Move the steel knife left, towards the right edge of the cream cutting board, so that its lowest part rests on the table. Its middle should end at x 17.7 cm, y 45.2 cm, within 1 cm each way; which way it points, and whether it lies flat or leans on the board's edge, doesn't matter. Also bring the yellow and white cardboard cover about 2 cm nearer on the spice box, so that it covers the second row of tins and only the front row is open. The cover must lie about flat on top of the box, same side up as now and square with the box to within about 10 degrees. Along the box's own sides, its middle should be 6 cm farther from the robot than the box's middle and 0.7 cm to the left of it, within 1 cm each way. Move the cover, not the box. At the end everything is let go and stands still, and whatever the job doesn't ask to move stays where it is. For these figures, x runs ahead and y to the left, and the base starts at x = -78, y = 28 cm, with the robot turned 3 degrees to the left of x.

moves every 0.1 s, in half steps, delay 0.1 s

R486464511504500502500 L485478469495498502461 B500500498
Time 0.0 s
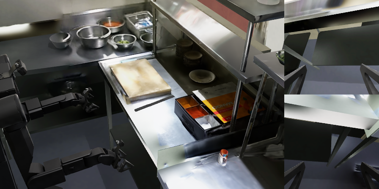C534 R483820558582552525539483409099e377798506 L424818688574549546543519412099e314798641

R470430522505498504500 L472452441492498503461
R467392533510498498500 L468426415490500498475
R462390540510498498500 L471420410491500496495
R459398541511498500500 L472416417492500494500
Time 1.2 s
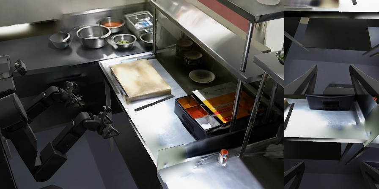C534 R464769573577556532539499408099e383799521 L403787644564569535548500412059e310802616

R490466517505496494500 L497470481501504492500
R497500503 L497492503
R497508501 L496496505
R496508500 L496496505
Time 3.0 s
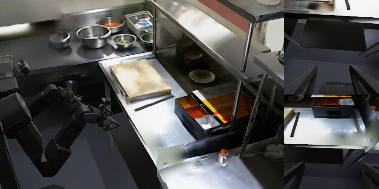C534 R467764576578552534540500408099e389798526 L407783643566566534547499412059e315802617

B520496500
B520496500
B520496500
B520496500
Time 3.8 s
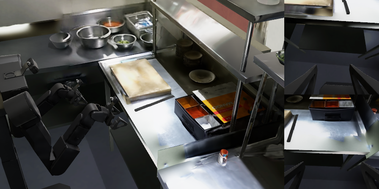C534 R477764579578552534540500408099e399798529 L417783646566566534547499412059e324802620

B521496500
B520496500
B520496500
B520496500
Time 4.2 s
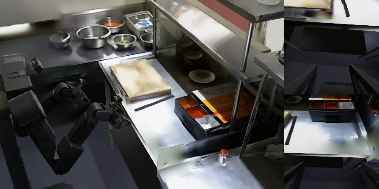C534 R481764580578552534540500408099e403798530 L421783647566566534547499412059e329802621

B520496500
B521496500
B521496500
B521496500
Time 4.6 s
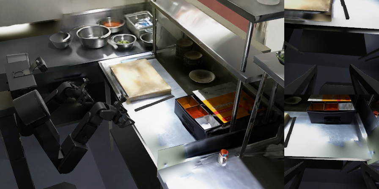C534 R486764582578552534540500408099e408798532 L426783648566566534547499412059e334802622

B521496500
B520496500
B520497500
B520497500
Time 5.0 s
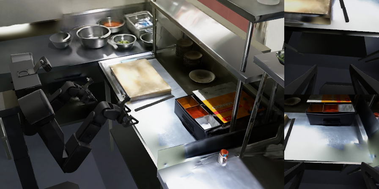C534 R491764583578552534540500408099e413798533 L431783650566566534547499412059e338802624

B520497500
B521496500
B521496500
B521496500
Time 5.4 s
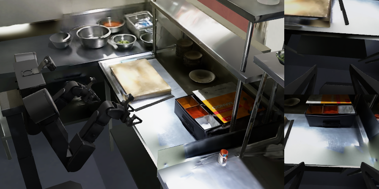C534 R495764584578552534540500408099e417798534 L435783651566566534547499412059e343802625

B521496500
B521496500
B520496500
B520496500
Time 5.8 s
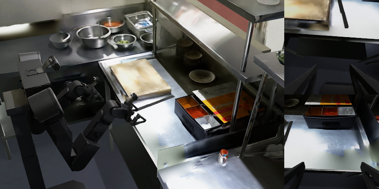C534 R500764586578552534540500408099e422798536 L440783652566566534547499412059e348802626

B520496500
B520496500
B521497500
B521497500
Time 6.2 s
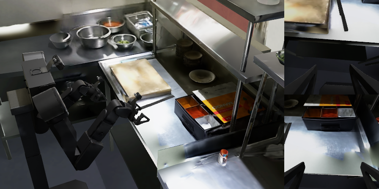C534 R505764587578552534540500408099e427798537 L445783654566566534547499412059e353802628

B521497500
B521496500
B521496500
B520496500
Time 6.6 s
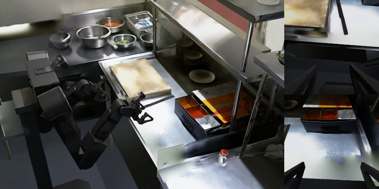C534 R509764589578552534540500408099e431798538 L449783655566566534547499412059e357802629

B520496500
B520496500
B521496500
B521496500
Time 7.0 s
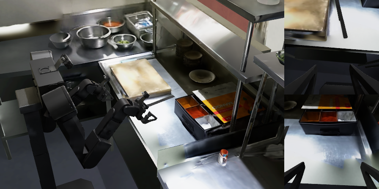C534 R514764590578552534540500408099e436798540 L454783656566566534547499412059e362802630

B521496500
B521496500
B521496500
B520497500
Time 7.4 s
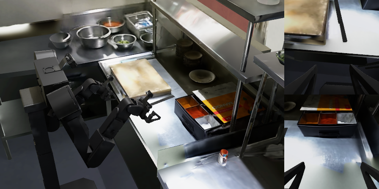C534 R519764591578552534540500408099e441798541 L459783658566566534547499412059e366802632

B520497500
B520497500
B520496500
B521496500
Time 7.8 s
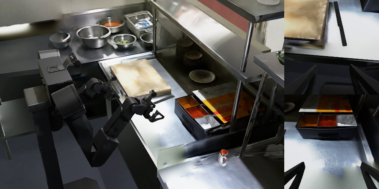C534 R523764593578552534540500408099e445798543 L463783659566566534547499412059e371802633

B521496500
B521496500
B521496500
B521496500
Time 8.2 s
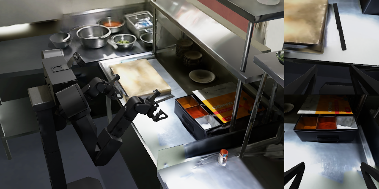C534 R528764594578552534540500408099e451798544 L468783661566566534547499412059e376802635

B520496500
B520496500
B520496500
B520496500
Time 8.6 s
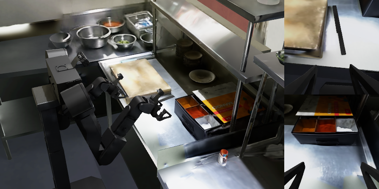C534 R532764595578552534540500408099e455798545 L472783662566566534547499412059e380802636

B521496500
B521497500
B521497500
B521497500
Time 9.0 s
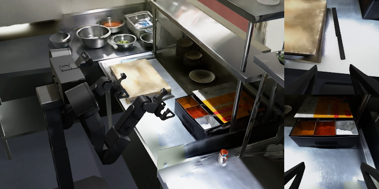C534 R537764597578552534540500408099e459798546 L477783663566566534547499412059e385802637

B521496500
B521496500
B520496500
B520496500
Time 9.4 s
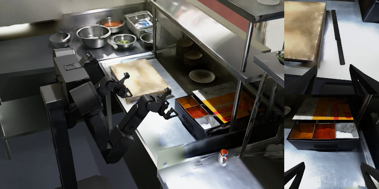C534 R542764598578552534540500408099e464798548 L482783665566566534547499412059e390802639

B520496500
B520496500
B521496500
B521496500
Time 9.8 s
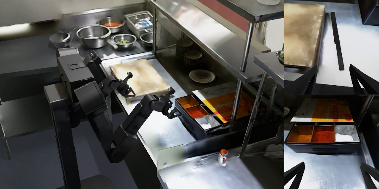C534 R546764599578552534540500408099e469798549 L486783666566566534547499412059e394802640

B521496500
B521496500
B521497500
B520497500
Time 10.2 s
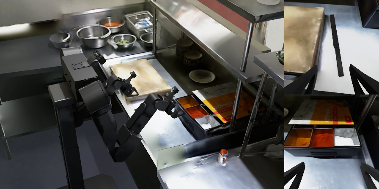C534 R551764601578552534540500408099e473798551 L491783667566566534547499412059e399802641

B515497500
B510498500
B506498500
hold
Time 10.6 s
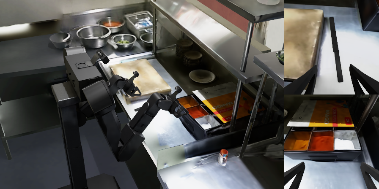C534 R554764602578552534540500408099e476798552 L494783668566566534547499412059e402802642

hold
hold
hold
L515526500497498507481
L529554498492494512481
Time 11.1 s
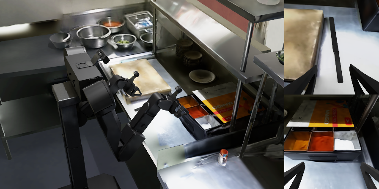C534 R555764602578552534540500408099e477798552 L495785669565568535548499412044e404802642

L534562498492494514490
L537566495491494516500e529502509
L536564499491492516500e531502519
L538560493495498515500
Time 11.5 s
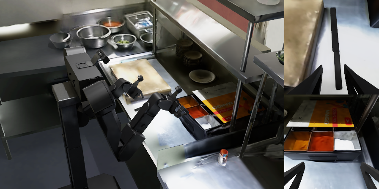C534 R555764602578552534540500408099e477798552 L501795669558574534552497415039e406802642

L525556498496498514500
L518550495495500511500
L515540496496500509500e510500522
L512528497495500506500e509500528
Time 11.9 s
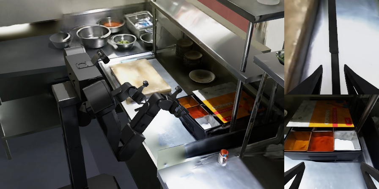C534 R555764602578552534540500408099e477798552 L504804669552579532555498416039e409802644

L512522497499504506500
L506524501
L506524496498500505500
L503522497498500505500
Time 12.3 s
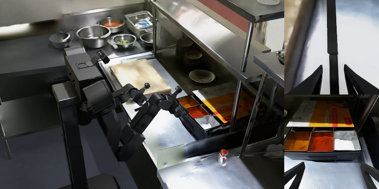C534 R555764602578552534540500408099e477798552 L505807669550580531554499416039e410802647

L505520498e503498523
L506520496498502504500e505498528
L506516501502504505500
L505510498
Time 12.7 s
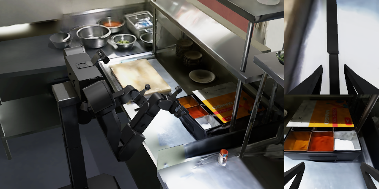C534 R555764602578552534540500408099e477798552 L505810669549582531554500416039e410802650

L507506494
L505504494
L505504494
L505504494
L505502494
L504502495
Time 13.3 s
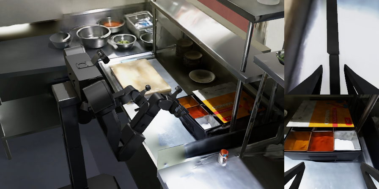C534 R555764602578552534540500408099e477798552 L505811669548582531554500416039e410802650

L503500497
hold
hold
hold
L501502498500500500470
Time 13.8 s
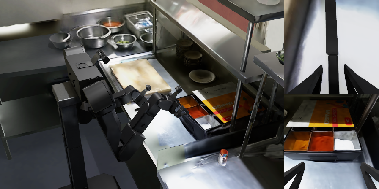C534 R555764602578552534540500408099e477798552 L506811669548582530553500415039e411802650

L503500497500500500470
L501500498500500500483
L500498500500500500492
L497492507505502502492
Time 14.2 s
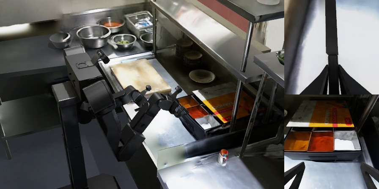C534 R555764602578552534540500408099e477798552 L506811669548582530553500415018e411802651

L494486513509504504492e501498531
L492484523516508507490e498496543
L489486539523510508490
L490488531517506506490
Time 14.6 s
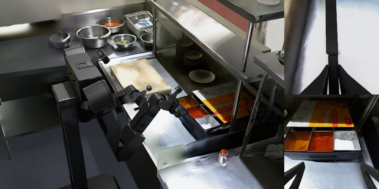C534 R555764602578552534540500408099e477798552 L504810672545583535549510413018e411801655

L492490523514506504490
L496492518512508503490
L494492524514506504490e490500502
L492494523514504504490e490502493
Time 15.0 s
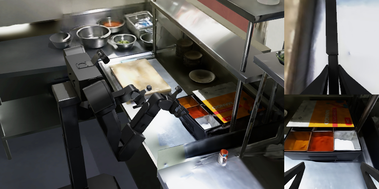C534 R555764602578552534540500408099e477798552 L503810675543581540542521412018e410801660

L490498517506500501490
L493500510506502501490
L490506513507502503490
L490506513507502503490e489504486
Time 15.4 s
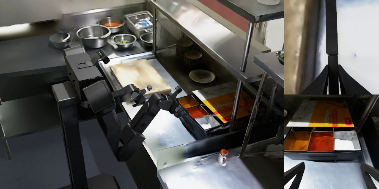C534 R555764602578552534540500408099e477798552 L503810677543580542541524412018e409801660

L490504513e489504486
L490504508
hold
hold
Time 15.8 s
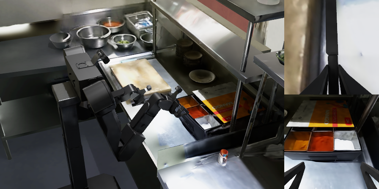C534 R555764602578552534540500408099e477798552 L502810679542579544540528412019e408801659

hold
hold
hold
hold
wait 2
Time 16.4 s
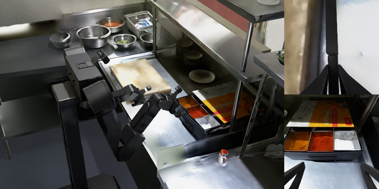C534 R555764602578552534540500408099e477798552 L502810679542579544540528413019e408801659

hold
L501502498500500500514
L504502495500502500510
L502500495500502500508
L501496494e502504481
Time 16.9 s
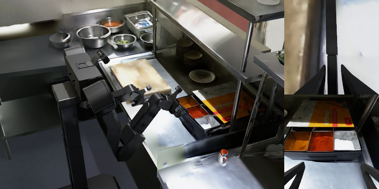C534 R555764602578552534540500408099e477798552 L502810679542579544540528413028e408801658

L520474496507506485500e503504484
L538454498511508470500
L545444503508510468500
L549444503503510469500
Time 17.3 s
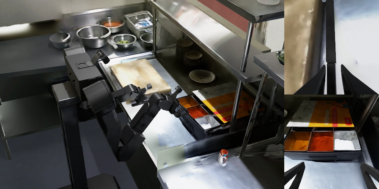C534 R555764602578552534540500408099e477798552 L508805679555570546540526412028e409801657

L552448506488508473500
L551454508473506477500
L550452520471504478500
L551458519471504478500
